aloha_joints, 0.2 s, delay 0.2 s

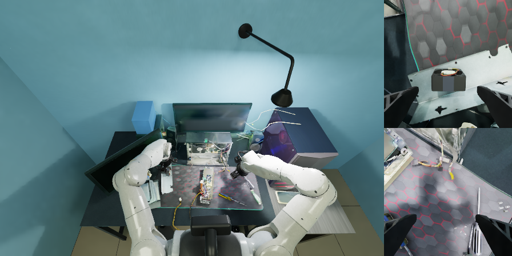R joints -139 47 111 -103 118 37 -3, 435 -249 120, 20 11 -97, 50 -87 1, 82. L joints -20 -67 58 -68 -48 8 -55, 514 222 91, 0 0 -100, -98 20 0, 82. Camera -50 56 1165, 65 -1 -76, -3 -100 -1
[-0.354, -1.164, 1.018, -1.180, -0.832, 0.140, -0.955, 0.99, -2.426, 0.814, 1.945, -1.790, 2.058, 0.647, -0.049, 1.00]

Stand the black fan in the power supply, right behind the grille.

[-0.344, -1.164, 1.016, -1.175, -0.829, 0.137, -0.951, 1.00, -2.427, 0.814, 1.944, -1.788, 2.063, 0.643, -0.049, 1.00]
